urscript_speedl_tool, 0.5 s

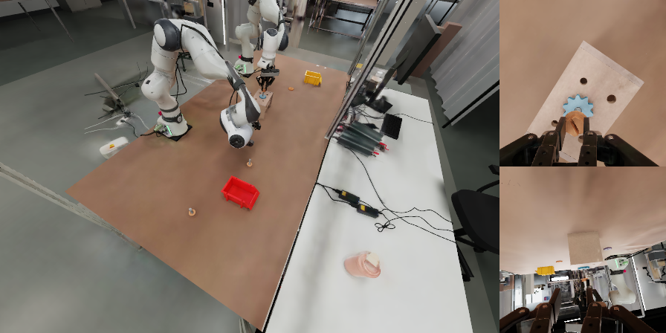R 53 669 843, 22 37 90, -95 -10 28, 35. L 148 685 1230, -1 100 1, -98 -1 -21, 25. Camera 882, 5 80 59, 100 -6 0

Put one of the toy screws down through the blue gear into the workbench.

speedl(in_tool([0.000, 0.000, 0.000, 0.00, 0.00, 0.00]), a=5) # right
rq_move(154) # right
speedl(in_tool([-0.002, 0.000, 0.020, 0.00, 0.00, 0.00]), a=5) # left
rq_move(254) # left
